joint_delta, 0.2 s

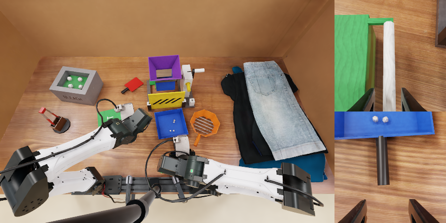R joints 76 56 27 -47 32 64, 127 -105 75, 57 8 -81, 13 -99 0, 39. L joints -48 77 45 -37 -33 -54, 258 115 108, 61 17 -78, 25 -97 -1, 26. Camera -48 -50 805, 46 0 -89, 0 -100 0

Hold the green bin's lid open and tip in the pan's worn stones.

R480511491537486454501 L500500500500500500501
